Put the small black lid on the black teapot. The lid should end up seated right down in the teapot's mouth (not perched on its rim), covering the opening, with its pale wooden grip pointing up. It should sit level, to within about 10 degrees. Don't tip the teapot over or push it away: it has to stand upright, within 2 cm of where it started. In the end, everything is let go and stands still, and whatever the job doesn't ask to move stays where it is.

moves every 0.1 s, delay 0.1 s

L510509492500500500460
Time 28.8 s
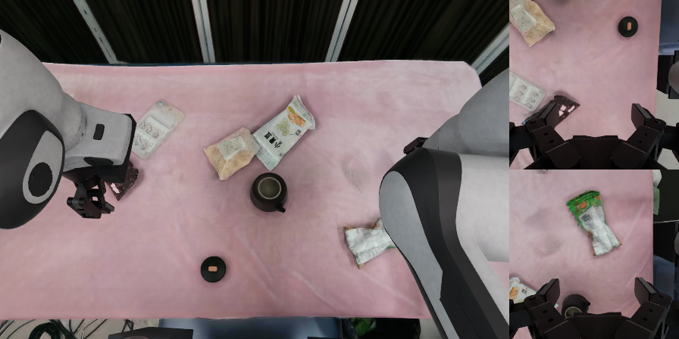C568 R563645292500600501492501400085e556560173 L438644297502600499496499400085e432560179

L519518485500499500460
L526525479500499500460
L532531475501498500467
L533533473502498500475
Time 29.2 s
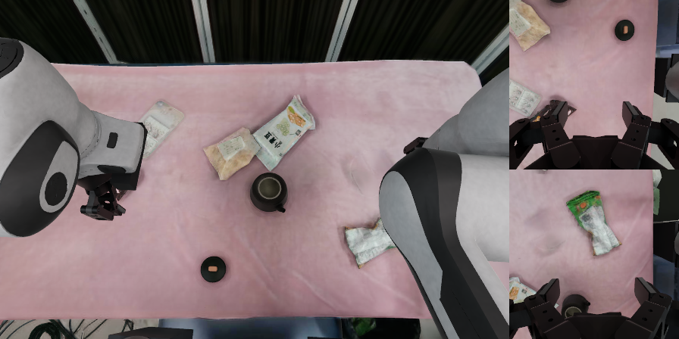C568 R563645292500600501492501400085e556560173 L443647294501600497495498400060e431561178

L531533474502498500484
L529534474503497500492
L528535475503497500500
L526535476503497500500
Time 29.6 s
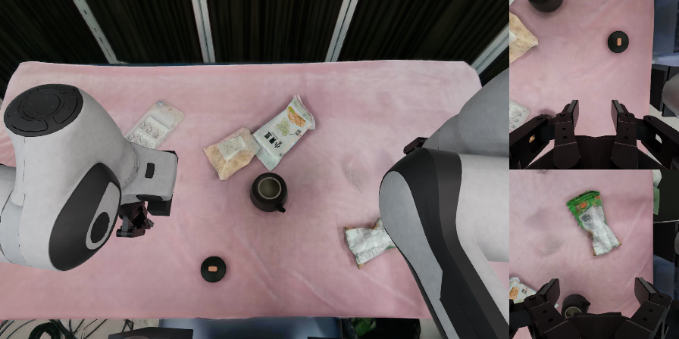C568 R563645292500600501492501400085e556560173 L452656288501600497496497400039e430563175

L526536476502497500500
L525538476502497500500
L524537478502497500500
L523540479502497500500
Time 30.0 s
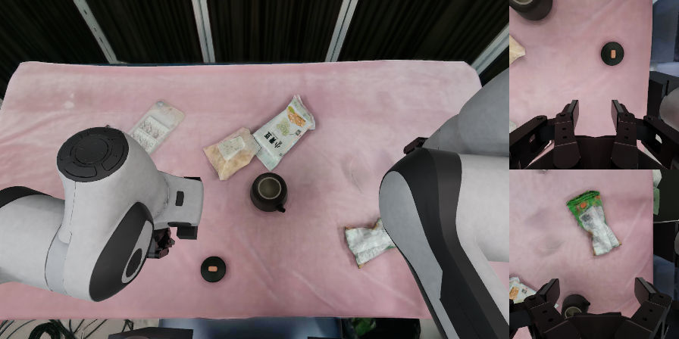C568 R563645292500600501492501400085e556560173 L460666281500600498498498400039e429564174

L523542480502497500500
L521542481
L520545482
L519546483
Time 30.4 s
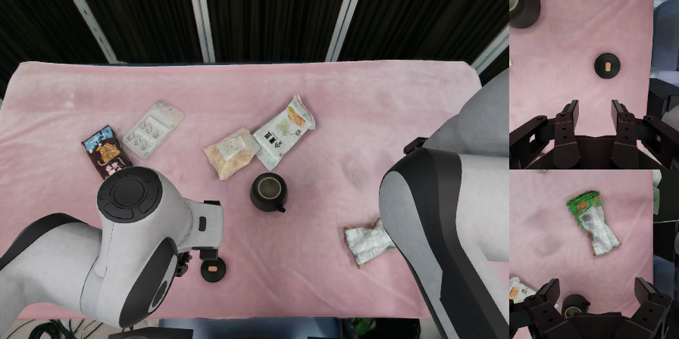C568 R563645292500600501492501400085e556560173 L466675276500600500499500400039e428563174

L516545486e573508494
L508535492e564509493
L502532496501499501500e550506501
L501527498
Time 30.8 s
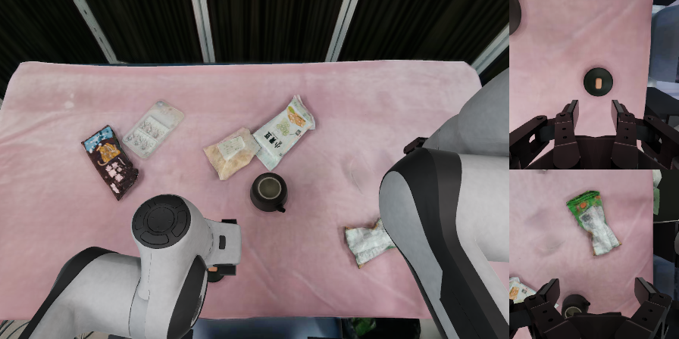C568 R563645292500600501492501400085e556560173 L473688271501600499501499400039e443564174

L502524498
L503522498
L503520497
L502518497
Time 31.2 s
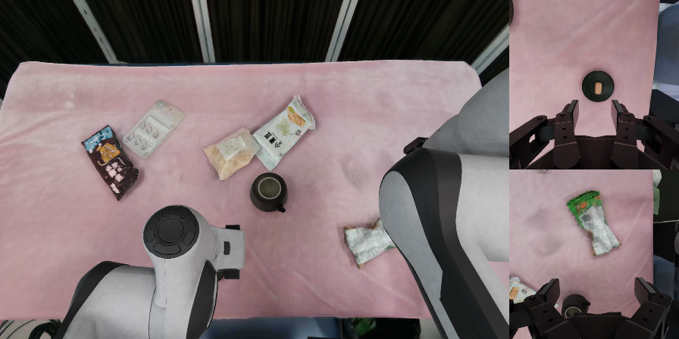C568 R563645292500600501492501400085e556560173 L474693270500600501502501400039e450565175

L501516497
L501515498
L501515498
L501514498
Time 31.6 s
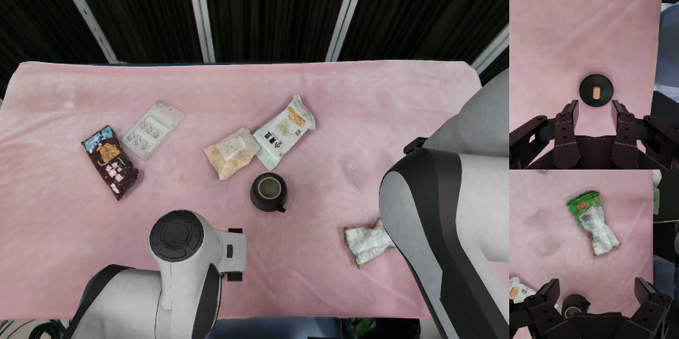C568 R563645292500600501492501400085e556560173 L474697269500600500502500400039e451563179

L500511498
L500508499e506497510
L499506500
L499505501
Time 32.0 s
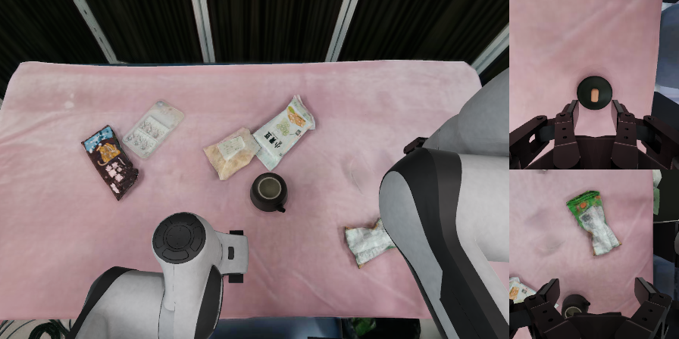C568 R563645292500600501492501400085e556560173 L475699269500600500502500400039e452561182

L500504501
L500503500
L501502500
hold
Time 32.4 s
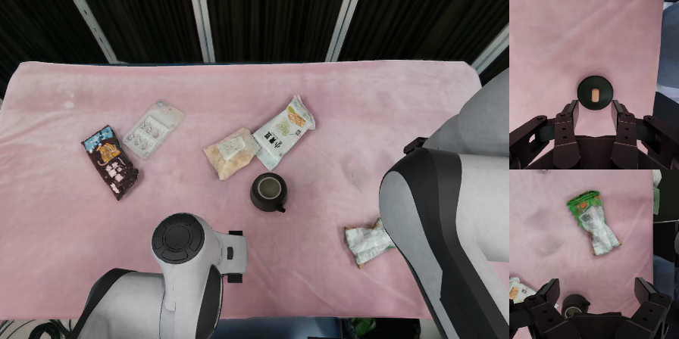C568 R563645292500600501492501400085e556560173 L474699269500600500501500400039e453561183

hold
hold
hold
L501509500500501501500
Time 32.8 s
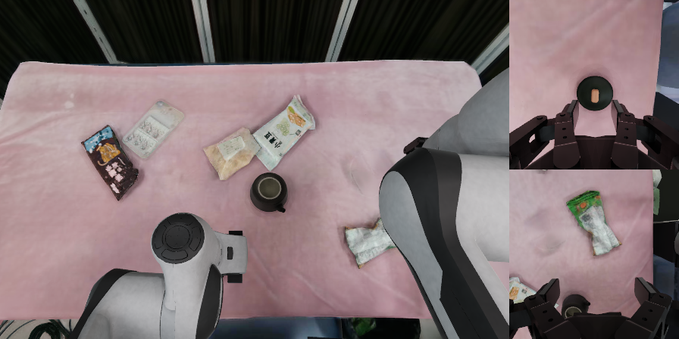C568 R563645292500600501492501400085e556560173 L475700269500600500501500400039e453561184

L500516500
L500522499500502500500
L501522497
L502520496498502499500
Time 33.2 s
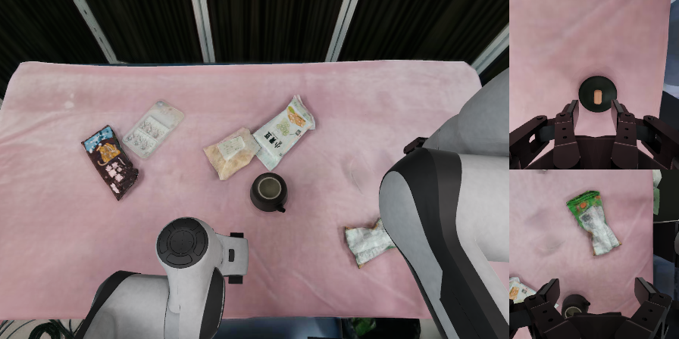C568 R563645292500600501492501400085e556560173 L474703270499600502500502400039e455559190

L502517496497502499500
L503514497498502499500
L503513499e504496532
L502511499e504497528
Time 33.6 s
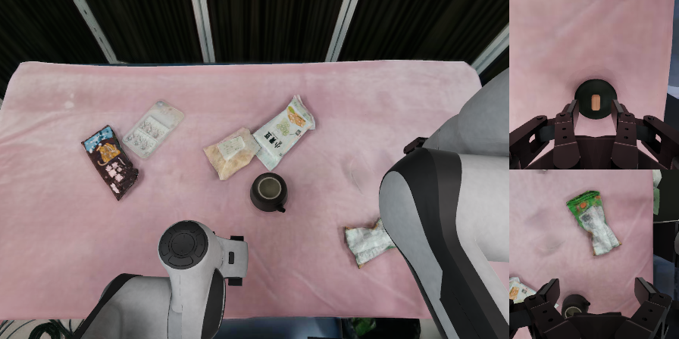C568 R563645292500600501492501400085e556560173 L474708269500600501498501400039e456557201

L501510499
L501508499
L500506499499501500479
L500504498499501500479
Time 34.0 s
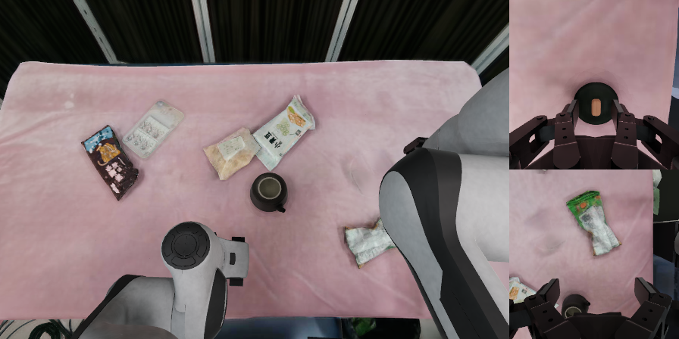C568 R563645292500600501492501400085e556560173 L475711269500600501498501400038e456556208

L500502499499501500482
L499501499500501501491
L498501499
L497501499
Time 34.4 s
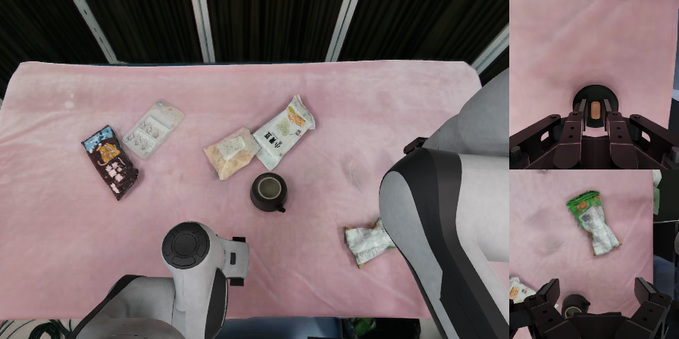C568 R563645292500600501492501400085e556560173 L475711269501600501498501400018e456556210

L497501499
L497501499
L497501499
L497501499
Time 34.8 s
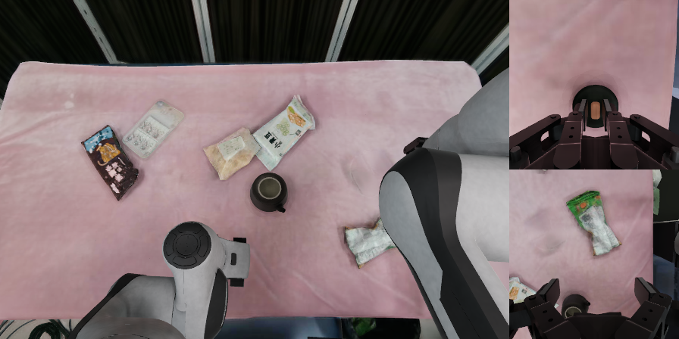C568 R563645292500600501492501400085e556560173 L475711269500600501496501400018e456556210

L497501499
L497501499499500500481
L498501498499500500481
L500500500500500500484
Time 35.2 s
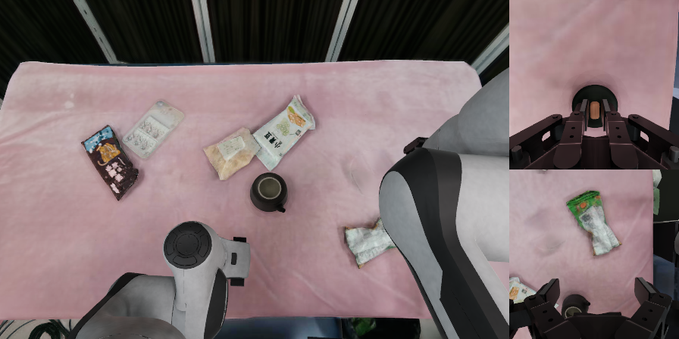C568 R563645292500600501492501400085e556560173 L475711269500600501497501400013e456556210

L500500500500500500490
L500500500500500500490
L500500500500500500490
L500490500
L500480500
L501459502
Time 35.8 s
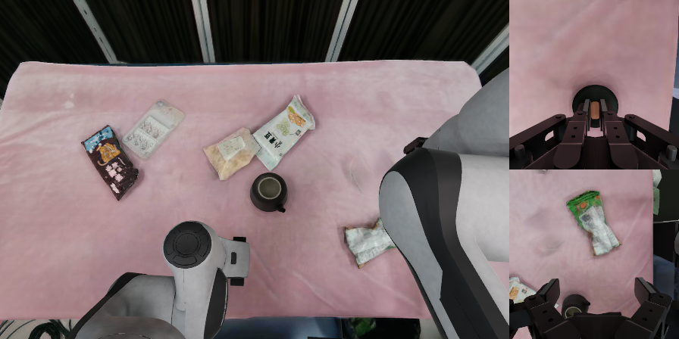C568 R563645292500600501492501400085e556560173 L475711269500600500497500400010e456556208

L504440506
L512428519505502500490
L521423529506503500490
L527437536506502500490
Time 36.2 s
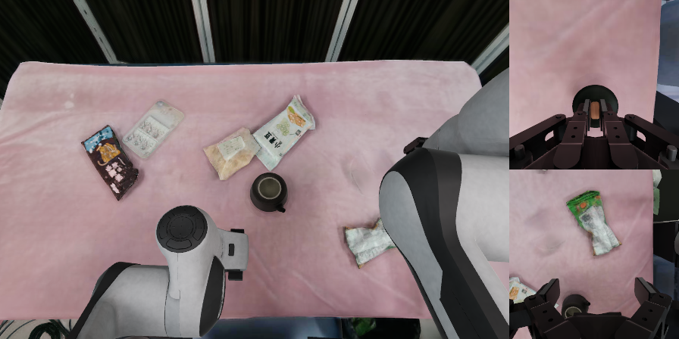C568 R563645292500600501492501400085e556560173 L475702269500600496499496400010e456559190

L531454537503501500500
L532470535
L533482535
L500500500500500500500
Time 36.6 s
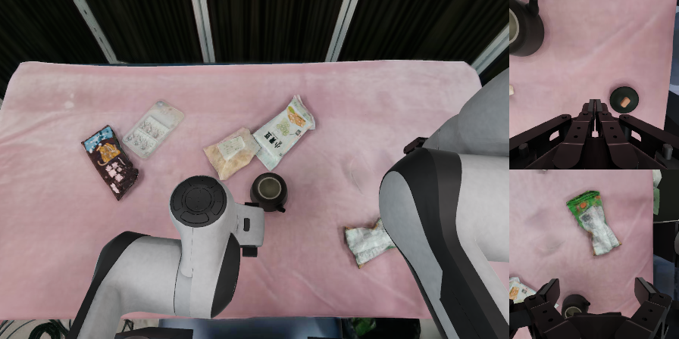C568 R563645292500600501492501400085e556560173 L481687282498600503497503400001e459564180

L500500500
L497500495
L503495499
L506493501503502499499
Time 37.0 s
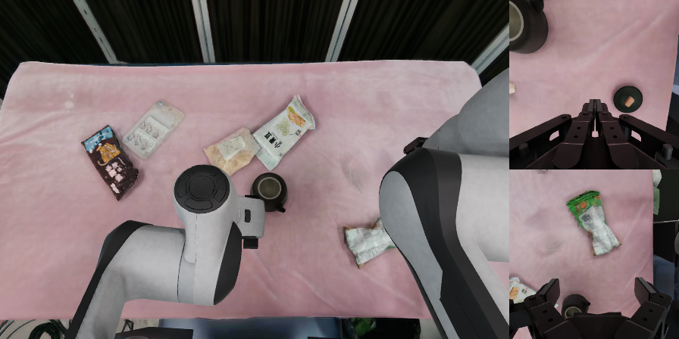C568 R563645292500600501492501400085e556560173 L480688283497600501499501400001e461563184

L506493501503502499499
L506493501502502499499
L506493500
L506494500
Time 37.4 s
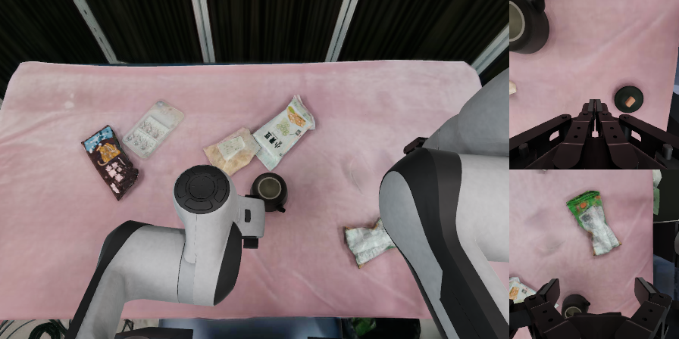C568 R563645292500600501492501400085e556560173 L480688284497600502499502400001e461563184

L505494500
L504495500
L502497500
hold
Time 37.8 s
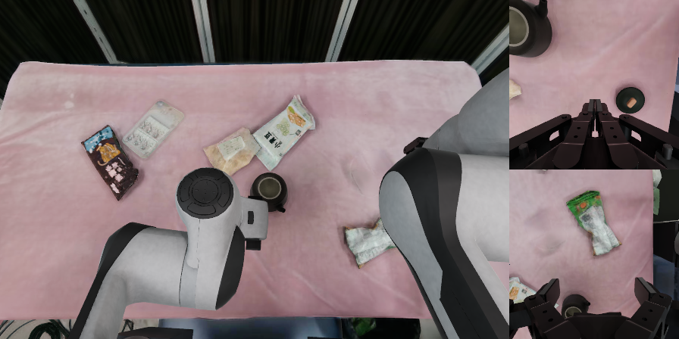C568 R563645292500600501492501400085e556560173 L482686284497600504497504400001e460564182

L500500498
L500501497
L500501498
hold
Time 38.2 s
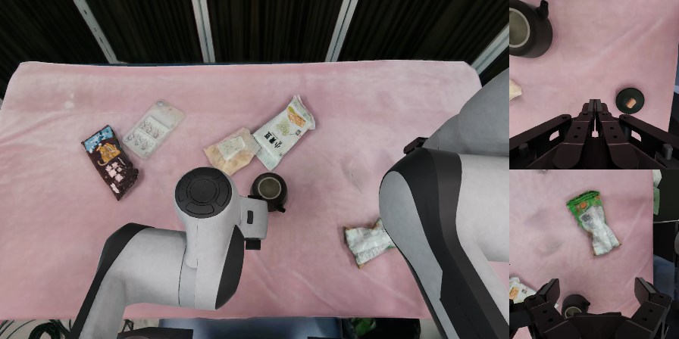C568 R563645292500600501492501400085e556560173 L482686284498600504497504400001e460564181

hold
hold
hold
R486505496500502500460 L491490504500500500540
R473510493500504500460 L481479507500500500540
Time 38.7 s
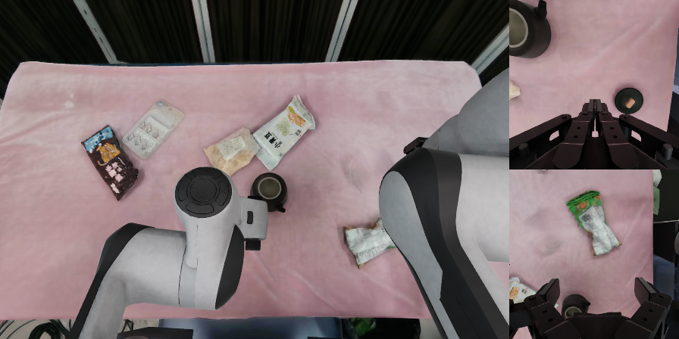C568 R563645292500600501492501400083e556560173 L482686283498600503497503400002e460565181

R460514489500506500460 L472470510500500500540
R453518486500507500467 L466466512501500501540
R452520485501508500476 L463465512501500502540
R454520486502509500485 L462466511501500503540
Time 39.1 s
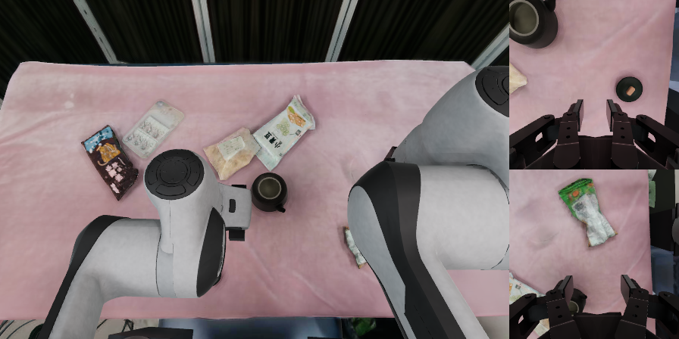C568 R552648289500600499488499401050e555561172 L475678286501600502498502400032e459566178

R456520486502509500494 L460468511500500503540
R456521486502509500500 L459469511500500503540
R457521487502509500500 L459470511500500502532
R457522487501509500500 L458471511500500502524
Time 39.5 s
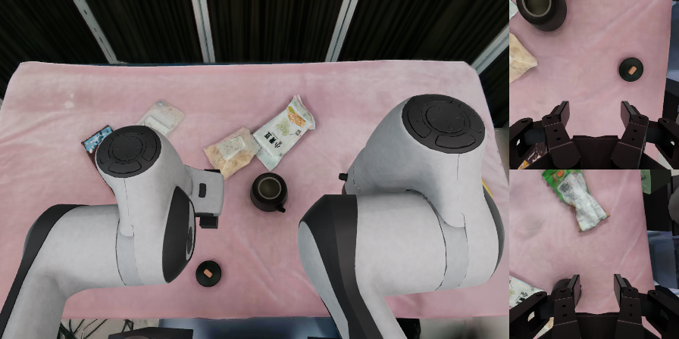C568 R539653285500600499481499402040e555562170 L465669289501600502498502400065e460568174

R457522487501509500500 L457472511500500502516
R457523487501509500500 L457473511499500503507
R457524488501509501500 L456475511
R456526489500509501500 L456476511
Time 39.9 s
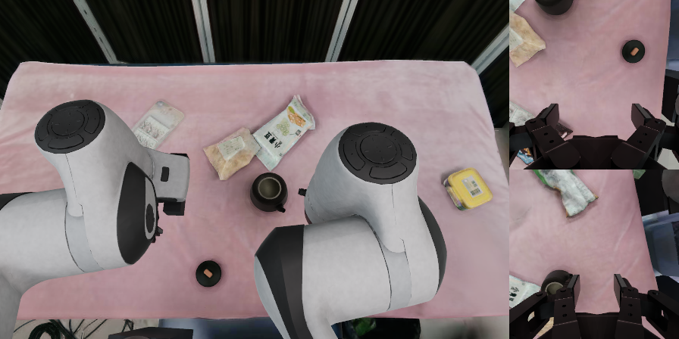C568 R526658281500600500473500404040e555562169 L453661292501600502498502400085e462569175

R457527489500509501500 L456477511499500502500
R457529490500509500500 L455478511
R456530490499509500500 L454479511
R457530489499509500500 L454481511497500501500
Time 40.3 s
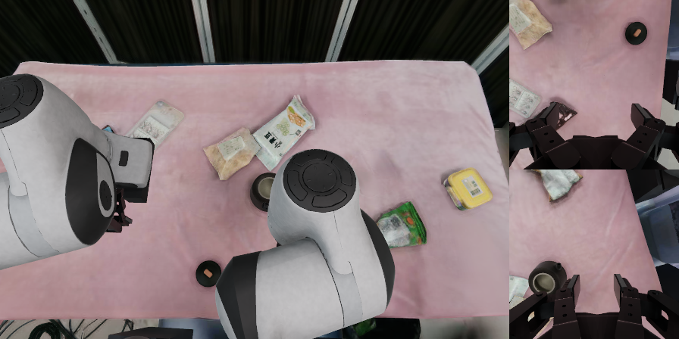C568 R513664278501600501466501406040e554561172 L441653295501600503498503400084e463568177

R456531489499509501500 L467488509497500501500
R456531490499509501500 L480495507497500501500
R456531490499509501500 L490500505497501502500
R455532491498509501500 L495502503497501502500
